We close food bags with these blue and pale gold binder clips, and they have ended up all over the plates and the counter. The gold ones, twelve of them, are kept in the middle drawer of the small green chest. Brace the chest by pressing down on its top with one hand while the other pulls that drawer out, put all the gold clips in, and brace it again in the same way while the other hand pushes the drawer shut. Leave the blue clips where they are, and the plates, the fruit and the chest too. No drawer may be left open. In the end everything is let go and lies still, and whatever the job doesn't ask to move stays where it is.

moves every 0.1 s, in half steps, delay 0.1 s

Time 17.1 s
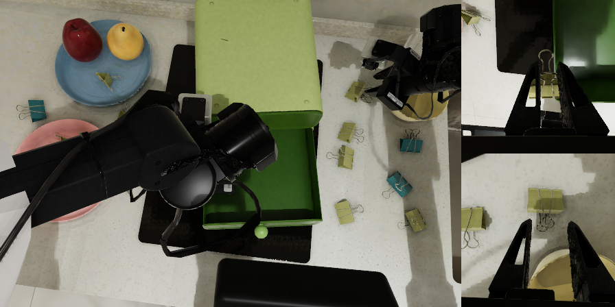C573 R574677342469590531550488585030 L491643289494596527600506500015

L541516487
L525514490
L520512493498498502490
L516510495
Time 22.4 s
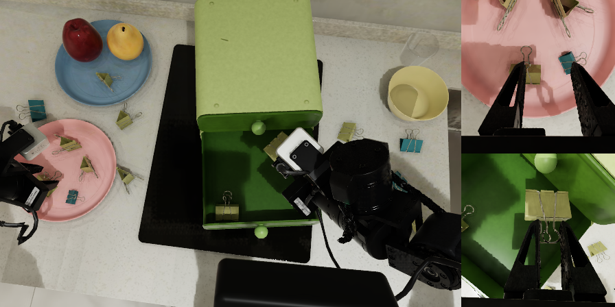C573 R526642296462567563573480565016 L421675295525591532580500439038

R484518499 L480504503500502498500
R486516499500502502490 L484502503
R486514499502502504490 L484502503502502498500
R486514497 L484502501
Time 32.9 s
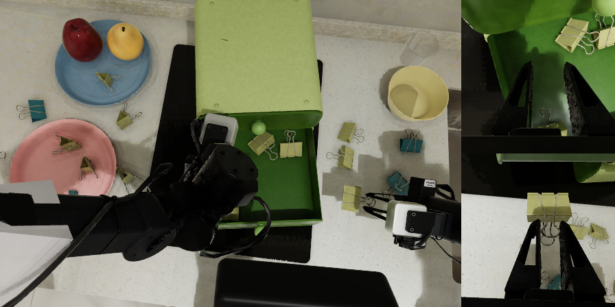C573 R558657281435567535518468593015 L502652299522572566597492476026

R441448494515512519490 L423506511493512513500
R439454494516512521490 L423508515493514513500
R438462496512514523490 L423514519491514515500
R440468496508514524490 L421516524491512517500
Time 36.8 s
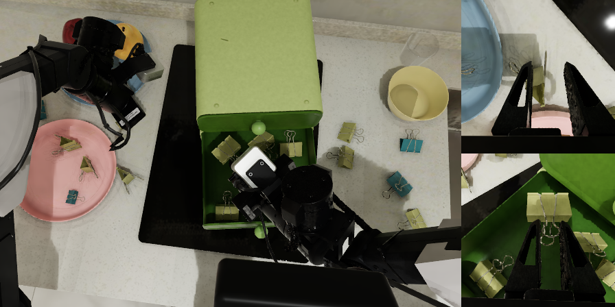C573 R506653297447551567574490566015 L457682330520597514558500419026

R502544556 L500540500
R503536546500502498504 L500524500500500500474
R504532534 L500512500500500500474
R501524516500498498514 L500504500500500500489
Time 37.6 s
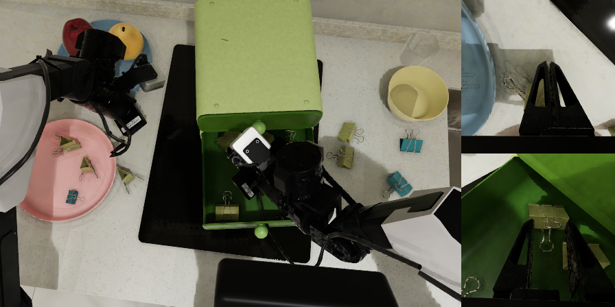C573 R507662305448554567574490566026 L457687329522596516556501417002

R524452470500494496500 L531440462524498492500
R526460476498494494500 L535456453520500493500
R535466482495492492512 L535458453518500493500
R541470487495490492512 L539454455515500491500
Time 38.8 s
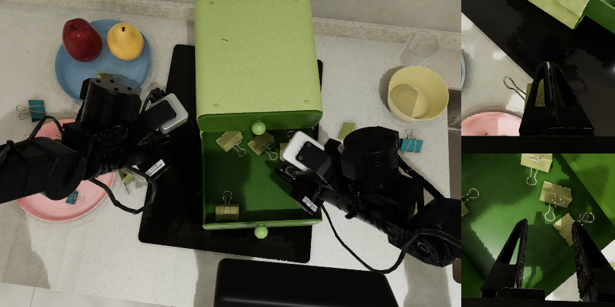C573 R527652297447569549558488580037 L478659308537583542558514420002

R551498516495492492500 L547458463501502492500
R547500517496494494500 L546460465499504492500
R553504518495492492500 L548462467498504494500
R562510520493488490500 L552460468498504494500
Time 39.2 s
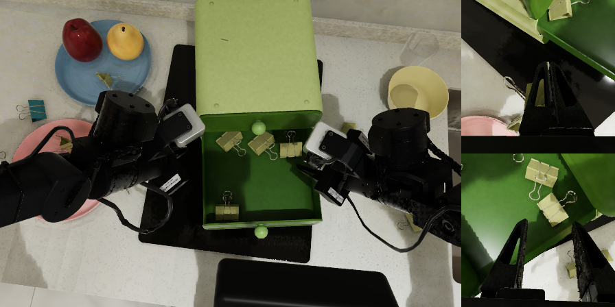C573 R537652299447574542550488585037 L487651300542581541558510419002

R568516525491488491500 L560460466494504496500
R566522527491488491500 L560462464490504499500
R562536526489490491500 L564470465484506503500
R558544526487488491500 L566482465480506507500
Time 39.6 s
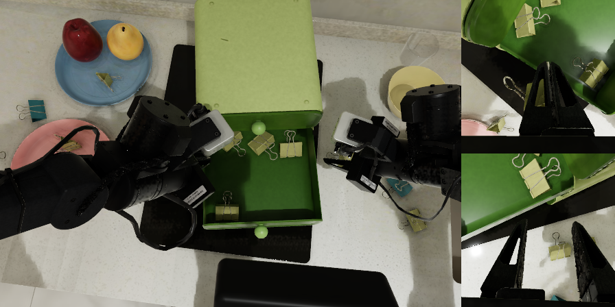C573 R547654303448579533541489590037 L497645294544583535557505418002

R552552524487486491500 L570494467479504512500
R546558525487488493500 L570500469479504516500
R529544514492494497500 L547504481487504511500
R521544509492494497500 L539512487487504511500
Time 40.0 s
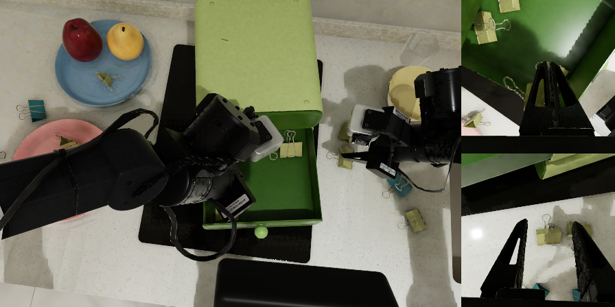C573 R555662307449583523532493594037 L509644287538590521555497416002

R515540507492490497500 L533516486485500515500
R515540511494492496500 L539518487485502515500
R512534505494494498500 L527516488489502513500
R508530501494494498500 L522514494493500509500
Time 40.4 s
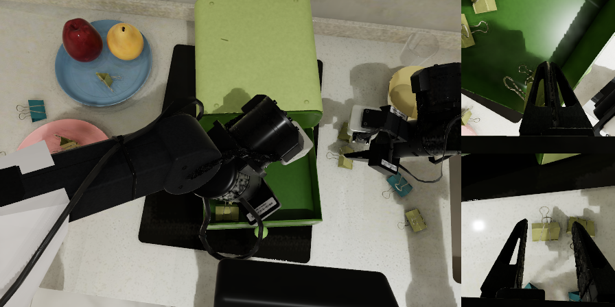C573 R557668308450585517526495596037 L515647284529595511554494416002

R506526504496494498500 L518512495493502509500
R506524504496496498500 L516512497493500509500
R506522502496496498500 L514512497495500508500
R506520502 L514510497495500508500
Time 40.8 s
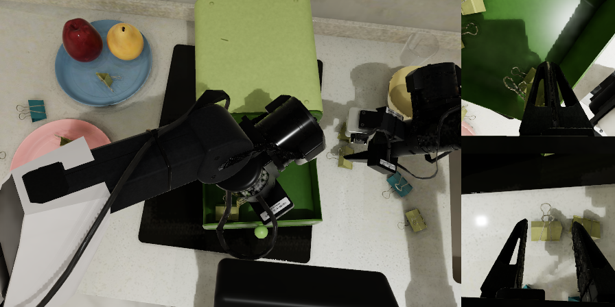C573 R558673309451586513523498597037 L517649284523597506555492417002

R504520502496496500500 L514510495494500506500
R504520504496496500500 L514512497494500506500
R504516504 L508508497496500506500
R504510500 L506504500
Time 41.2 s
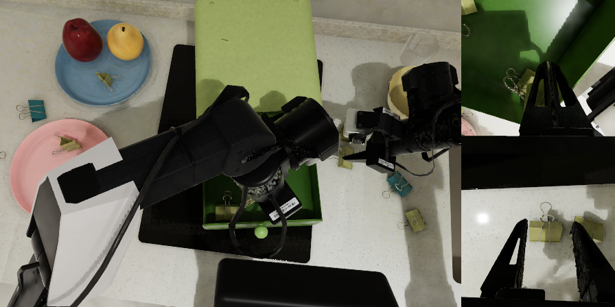C573 R558675309451586511520499598037 L519651283518598502555492417002

R504504500 L504500498
R504502500
hold
hold
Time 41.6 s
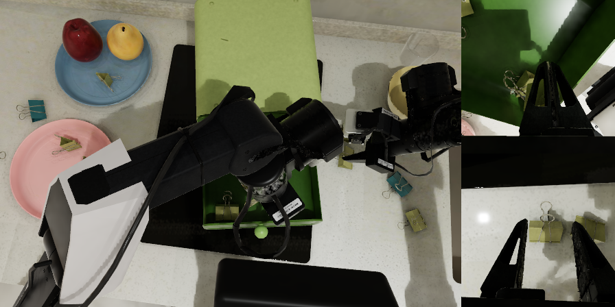C573 R559676310451587510520500598037 L520652283517599502555492417002

hold
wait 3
L500524498
L500550494
L495564492
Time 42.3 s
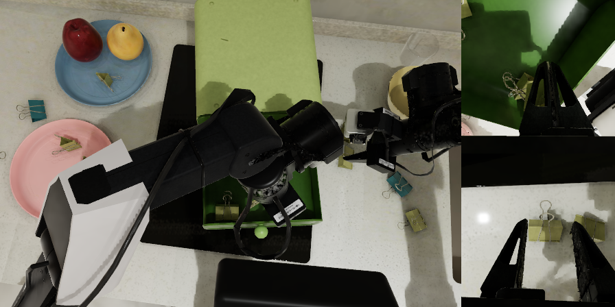C573 R559676310451586510520500598037 L520654282518598502555492417002

L492566495
R494526500 L494554496
R488554501 L494540498
R488558495 L498520500498500500514
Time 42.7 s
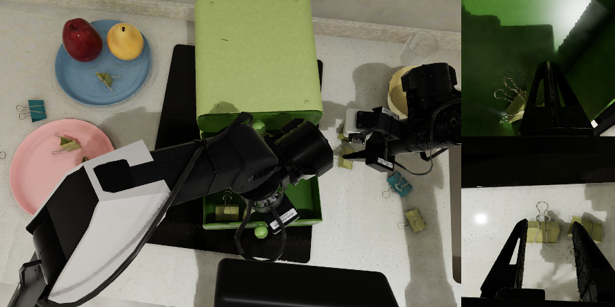C573 R559678311450586512520498598037 L520665281517599502555493417002

R489550493 L498510500498500500511
R490526497498498498463 L496478502500502500506
R492512499498498498463 L494448504
R496504498498500500478 L475438510502502496500
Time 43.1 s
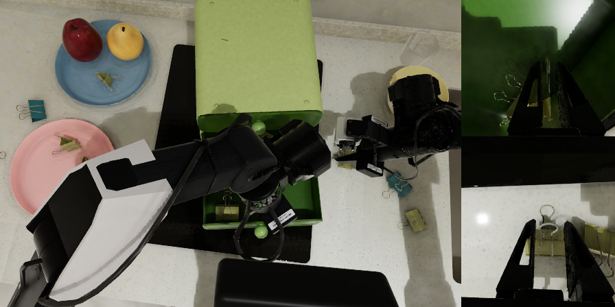C573 R557686310451586510520500598017 L519663281515599501555492417012

R498500500500500500484 L457442513504502494500
R498500498500500498484 L439450512502502496500
R498500498500500498484 L459472509
R500482498 L455488509502502498517
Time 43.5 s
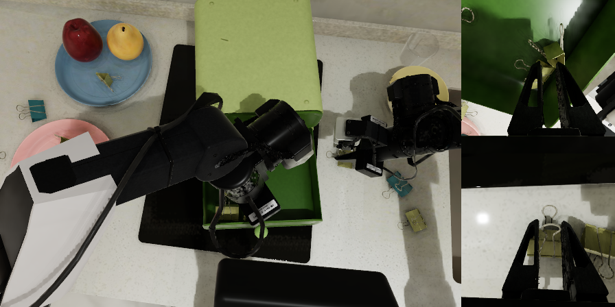C573 R557686310451586510520500598017 L512653284519598503553492416012

R504462500 L439498510502506498517
R508450497500498500490 L423500513500502498509
R512442503504496502490 L423498517502500496500
R510444499504496500490 L425506515502502498500
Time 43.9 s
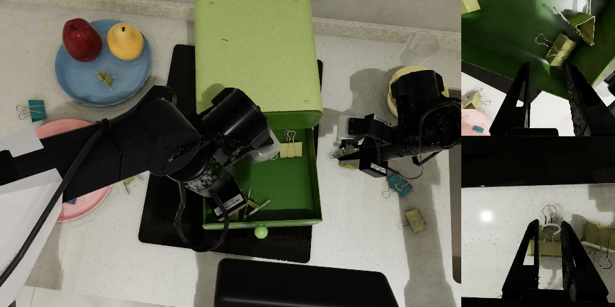C573 R558681308451587507518502598017 L500652285520598503550493413028

R508444497504496500490 L425512515502502498500
R502444496 L425514515502502498500
R498444494502496500490 L423516515502502498500
R491446493 L425516515502500498500
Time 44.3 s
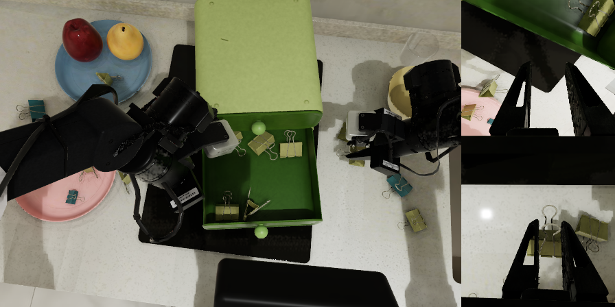C573 R559672307451587506516502599017 L486654288522597504546493411028

R488448495504496502490 L425518517502500498500
R483448491504494502490 L427520517504502498500
R481450491 L427520517504500498500
R477450492502496500490 L427520515502500498500
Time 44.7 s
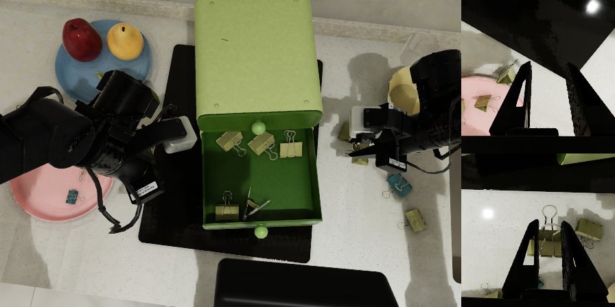C573 R557663305450587505513501599017 L472658292524597506543494410028

R475452492502494500490 L427522517502500498500
R473454490502494500490 L427524517502500498500
R471458490 L427524519502500498500
R467460488502496500490 L427524519502500498500
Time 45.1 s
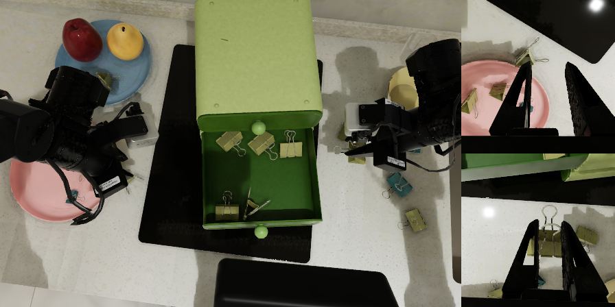C573 R552655303451587504510501599017 L459662295526596507540495409028

R465462488502494500490 L427524519502500498500
R461466487502494502490 L427528517502500498500
R459468487502494502490 L427528519502500498500
R457474485502492500490 L427528519502500498500
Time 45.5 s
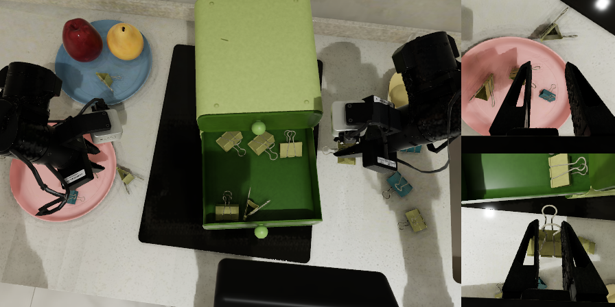C573 R546649301450587503507501600017 L446666299528596508537497407028

R455478485502492500490 L429526521502500498500
R453488483500492500490 L429524523502500498500
R451496483500492500490 L430524525502502498500
R455506485500492500490 L433524523502500498500
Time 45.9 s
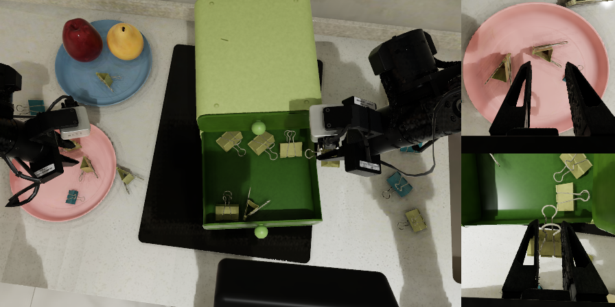C573 R537645298450587501502500600017 L432670303530595509534498406028

R461510489500492502490 L443520518502500498500
R469508492 L455514515
R482506495 L473508510
R484506495500498500490 L478508508
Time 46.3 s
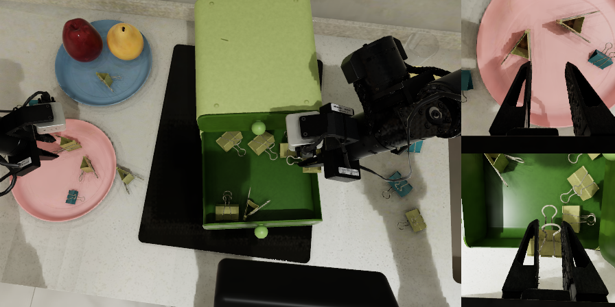C573 R531646296450586499499500600017 L423674306531595510533499406028

R486508497 L480506507502502498500
R486508495500496500490 L478506508
R488508497 L480506505
R490508497 L482506505
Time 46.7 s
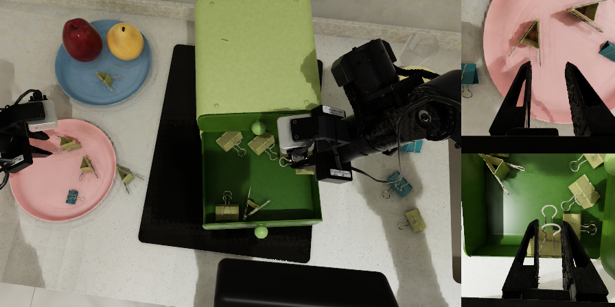C573 R528647296449586499497500600017 L419675308531594510532500405028

R490506497 L484506507
R490504497 L484506507502500498500
R490506497500498498490 L484504505
R494506498 L488504503
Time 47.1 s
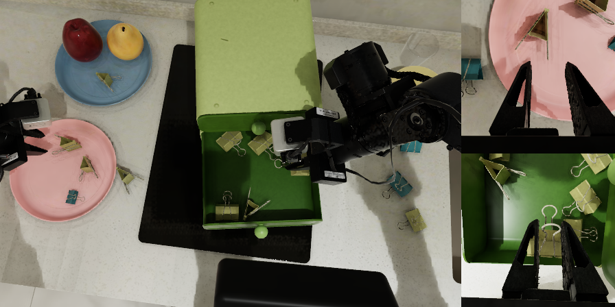C573 R526648295450586499496499600017 L416676309532594511532500405028

R498504498 L496502500
hold
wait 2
R504522500 L504518498
R508546501 L508536493
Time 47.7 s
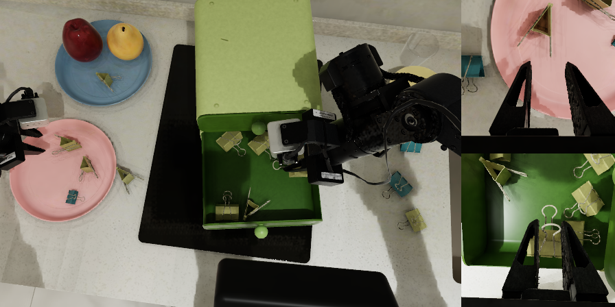C573 R526649295450587498496499600017 L415676310532594511532501405028

R510562499 L511548491498496498500
R510566499 L514552493
R506554500498500500504 L510544497
R504542498 L508538497
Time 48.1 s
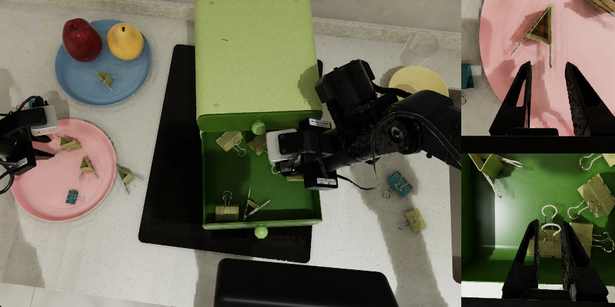C573 R526661295450587499495499600017 L417685309533594512534500406028

R502524500498500500514 L506522500498500500472
R502510500498500500511 L504510498498500500472
R504482502500500500506 L502504500500500502486
R508460501
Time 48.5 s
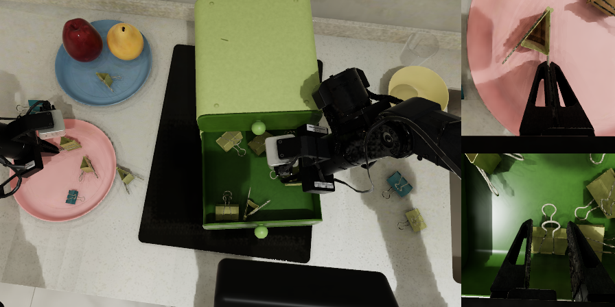C573 R527663294451587497495501600028 L418688309533594511534500406002

R520452501 L504476494
R530450500 L505448490
R538466497502502502510 L525438482502500500500
R540476497502502502510 L542444477504498500500
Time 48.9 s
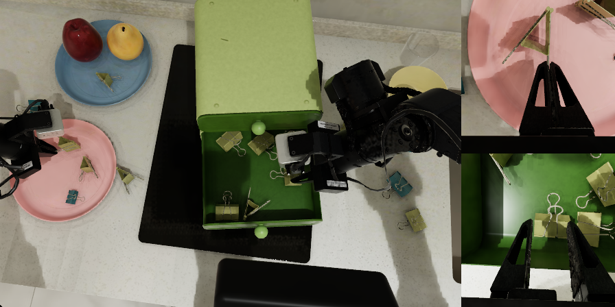C573 R530656294451587497495501600030 L419682308532594511534499406002

R540484495502502502506 L554452470
R540490493 L556454472504502500500
R540492493500500500500 L559454478
R538492495 L555456480
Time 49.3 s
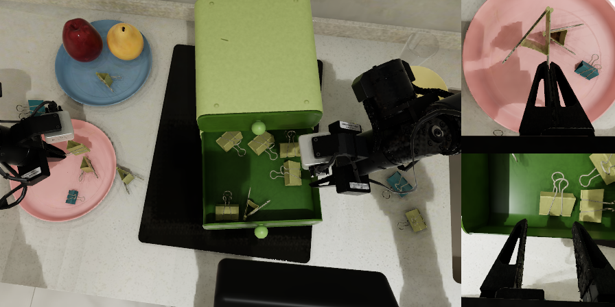C573 R537654293451587497495500600038 L429673302533594513536500407002

R540494493502498498500 L557458482504502498500
R539496491 L559456480
R537498491500498498500 L559458480
R537498491500496498500 L561458484504502500500
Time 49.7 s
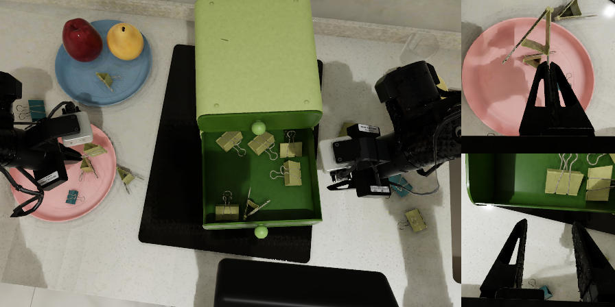C573 R544654291452588497492499600038 L440665299533593515536502407002

R539500491502496498500 L563458484
R538502493502498498500 L561460484
R543502491500498496500 L561460486504502498500
R549504489500496496500 L564460492
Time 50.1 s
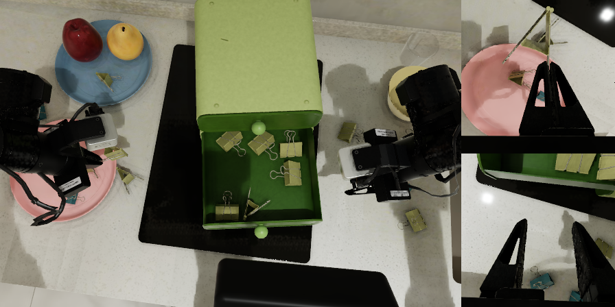C573 R552654289454589496488499599038 L452657296533593516537502407002

R555508486502494496500 L568460491506502498500
R555512486502494496500 L568462493506502498500
R555512486500496496500 L570464491
R553514486500496496500 L570466493504502498500
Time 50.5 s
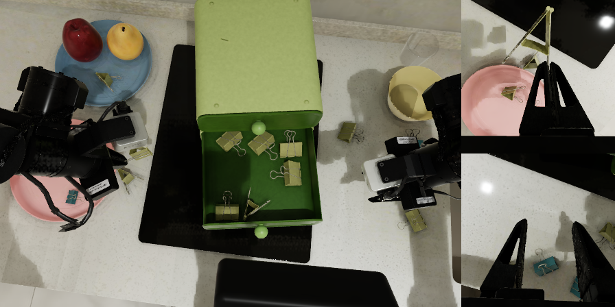C573 R561656287457590494482498598038 L463651294534593518538504408002

R553518484500496496500 L574470495506502498500
R553520484500496496500 L574472495
R551524486500496496500 L576480495504502498500
R549526487500496496500 L576484497
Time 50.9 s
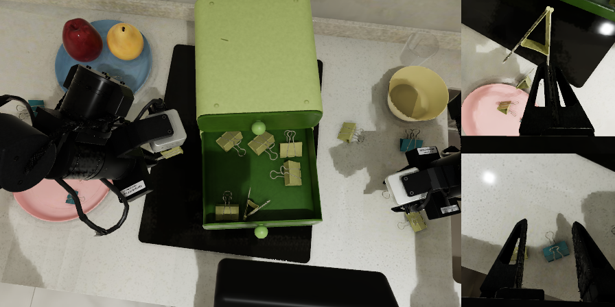C573 R571660284460591492477498597038 L477645294534592521539506408002

R547528487500496496500 L578492497502502498500
R547532485500496494500 L578496499504502498500
R545536485500494494500 L576506501
R545538485500494496500 L576510503504502498500
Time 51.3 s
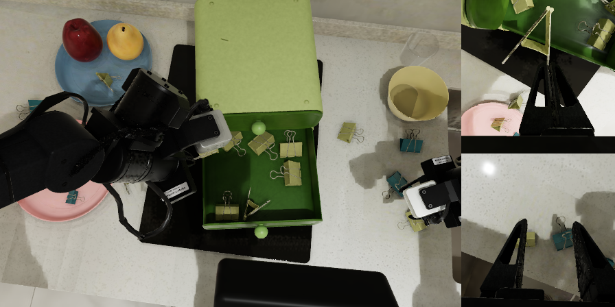C573 R579665281463592491472498596038 L491643293535591522539508408002

R539536485500496496500 L568518503
R533534488498498496500 L558518504
R525528488498498496500 L546516505502500498500
R516518493 L528508504
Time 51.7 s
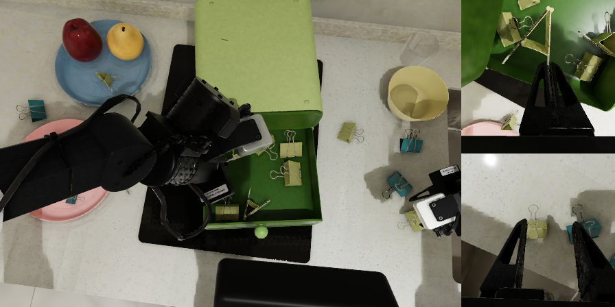C573 R586671279466593490468498595038 L503647294535591523539508408002

R512514493 L520508503
R512514497500498500500 L520510505
R512514495 L522510504
R510512495500498498500 L518512503502498500500
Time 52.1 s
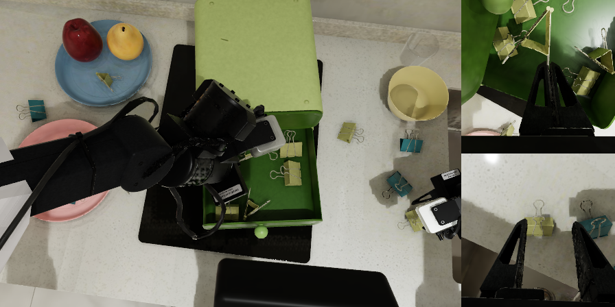C573 R588674278466594489467499594038 L507649294536590523539508408002

R510510495 L516508503
R510510497 L516506503
R510510497 L516506503
R508510495 L516506505
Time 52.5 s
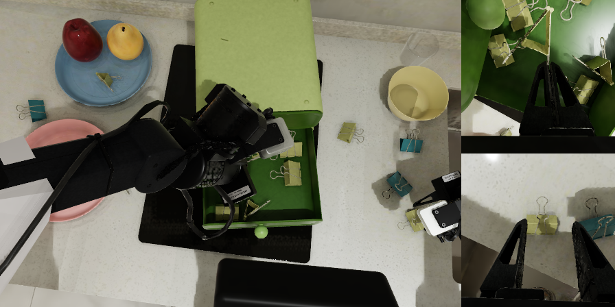C573 R589675277467594489466499594038 L510651294536590524540509409002

R506508496 L510502503
R504504498 L506500502
L504498502
L502498502
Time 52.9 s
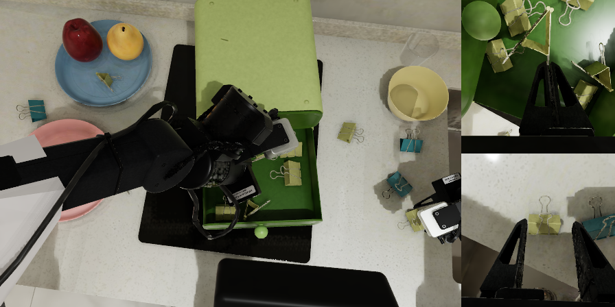C573 R590676277467594489466499594038 L511652295536590524539509409002

hold
hold
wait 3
R498528498 L502524500
R496556494 L502548500
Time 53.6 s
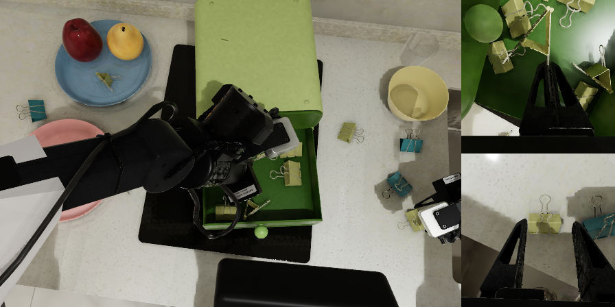C573 R590677277467594490466498594038 L512651295537590525540510409002

R493556490 L498568494
R493544488 L494574494
R494524494498498500462 L494558496
R494510496498498500462 L494544496
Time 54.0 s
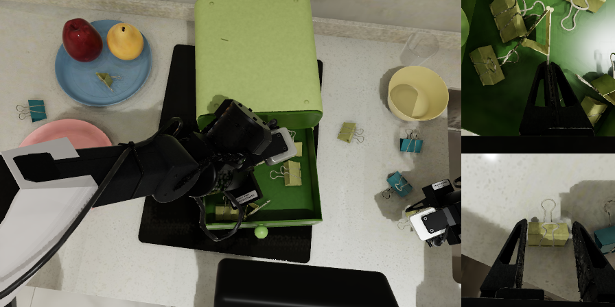C573 R590686276467594490466499594030 L512662295536589526541510409002

R496502500498500500477 L498524498500500500514
R498500500500500500484 L498512498500500500511
R498476500500500500484 L494476496500496498507
R498452502500500500484 L488448495498492498500
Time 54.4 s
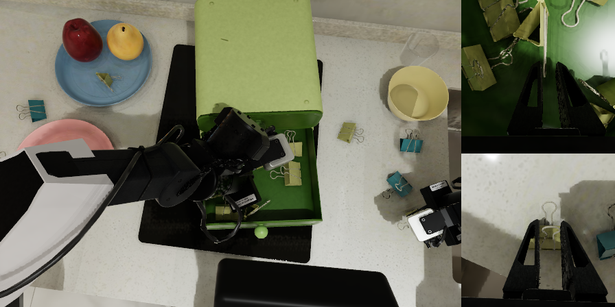C573 R590687276467594488466500594017 L512666295536589526541510409012

R485442509 L470430504500482494500
R471442514504502498490 L455426513499472490500
R459446509 L439450518497466492516
R455448509 L430476525498464494516
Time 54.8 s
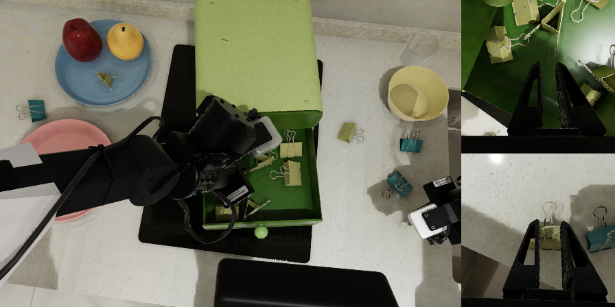C573 R585677276468594487468502595017 L505652297537587532558505418020

R455452509504500502490 L428498529496462496509
R455454509 L428506531496462496500
R454454507504500500490 L430512535498462496500
R452452507 L430514537498462496500
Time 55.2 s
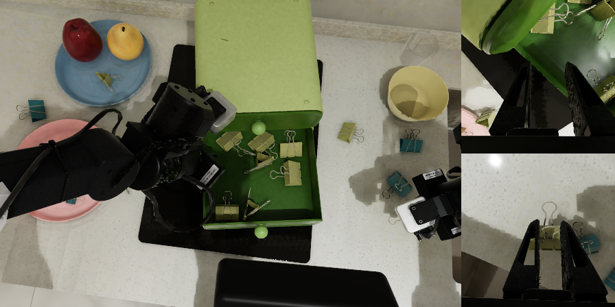C573 R578670277467594488469501595017 L493653302531588537575501434028

R452452507504500500490 L432520537496460496500
R452454507 L434522537496460496500
R450456506 L436524537496462498500
R450458506502500502490 L438526536494462498500
